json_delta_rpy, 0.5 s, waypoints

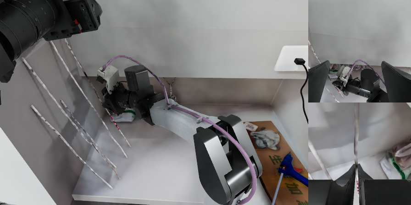R 370 157 254, 43 86 -28, 90 -41 12, 4. L 238 131 602, 99 -12 6, -13 -97 21, 87. Camera -163 -23 720, 76 1 -65, 1 -100 0

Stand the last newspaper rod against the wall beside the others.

{"right": {"position": {"x": -4.0, "y": 4.5, "z": -0.5}, "rotation": {"roll": 0.6, "pitch": 0.6, "yaw": -0.1}, "grip": 0.00}, "left": {"position": {"x": 0.0, "y": -0.1, "z": -0.1}, "rotation": {"roll": 0.1, "pitch": 0.1, "yaw": 0.0}}}
